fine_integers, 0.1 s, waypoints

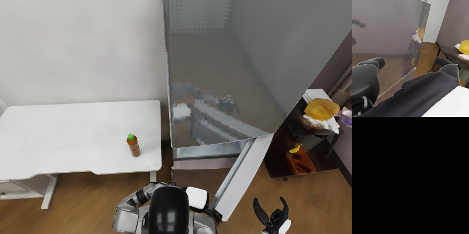R 149 -476 164, 99 3 -11, 5 -99 15, 101, tips -2 50 197, 2 171 199, -6 101 122, -28 105 122, -47 110 119. L 49 -160 199, -49 -54 -69, -13 -74 67, 101, tips 19 48 197, 23 168 201, 23 99 124, 44 101 121, 65 103 122. Camera -104 -36 1087, 62 3 -78, 6 -100 1
14876,-47607,16396,22723,2111,20446,10098,-228,4958,19733,216,17147,19922,-626,10119,12182,-2760,10491,12164,-4721,11010,11945,4877,-15991,19867,23679,-3891,-5626,10100,1905,4812,19684,2329,16815,20140,2318,9900,12404,4418,10068,12132,6490,10265,12193

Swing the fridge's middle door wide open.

14807,-47644,16496,22708,2051,20372,10100,-227,4957,19733,216,17148,19922,-626,10119,12182,-2760,10490,12164,-4720,11010,11945,4424,-17110,20044,23581,-4123,-5699,10100,1905,4812,19684,2329,16815,20140,2318,9900,12403,4418,10069,12132,6490,10265,12193
